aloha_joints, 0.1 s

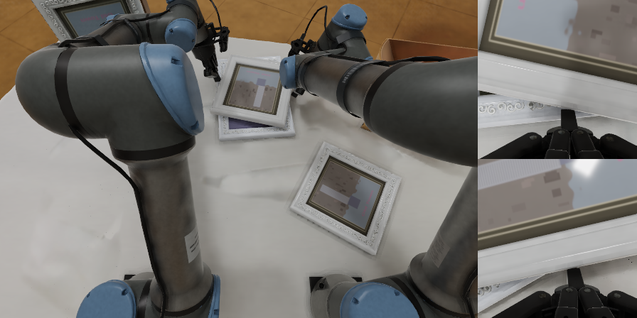R joints -78 -121 -97 -46 104 -53, 656 -186 51, 6 26 -97, 90 -43 -6, 0. L joints -86 -131 -74 -69 75 95, 725 95 54, -6 -26 -96, -100 3 6, 0. Camera 72 0 745, 43 2 -91, 1 -100 -1
[-1.509, -2.293, -1.300, -1.197, 1.312, 1.652, 0.00, -1.368, -2.106, -1.690, -0.806, 1.819, -0.916, 0.00]

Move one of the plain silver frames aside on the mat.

[-1.475, -2.243, -1.376, -1.180, 1.303, 1.658, 0.00, -1.328, -2.080, -1.715, -0.795, 1.825, -0.909, 0.00]
